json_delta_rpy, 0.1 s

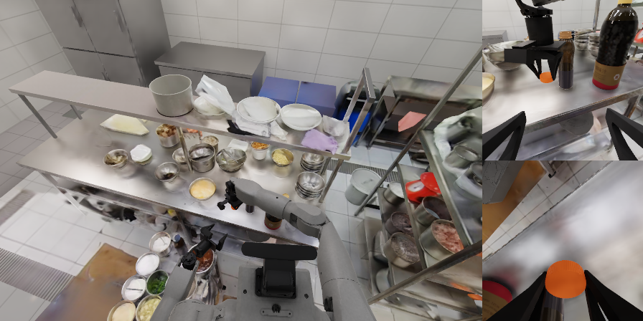R 636 154 103, -1 -1 -100, 76 65 -2, 41. L 450 217 157, 82 -56 -14, -56 -83 0, 89. Camera -53 79 1251, 68 4 -73, 6 -100 1

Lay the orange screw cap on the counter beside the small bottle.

{"right": {"position": {"x": 1.4, "y": 0.2, "z": -15.4}, "rotation": {"roll": 0.0, "pitch": -0.1, "yaw": -2.1}, "grip": 0.31}, "left": {"grip": 1.00}}
